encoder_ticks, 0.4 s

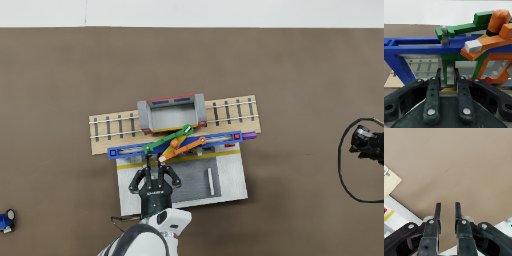R joints 92 -50 -66 -114 -43 88 73, 494 -383 259, 0 0 -100, -59 -81 0, 20. L joints 84 9 -134 -144 97 130 -128, 478 110 140, 87 12 -49, 13 -99 -2, 26. Camera 454 15 873, 15 -1 -99, 0 -100 1
3099,1480,1300,746,1555,3054,2881,20,3006,2147,520,413,3154,3525,589,26

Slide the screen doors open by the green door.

3099,1480,1300,746,1555,3053,2881,19,3029,2201,520,372,3180,3519,594,26
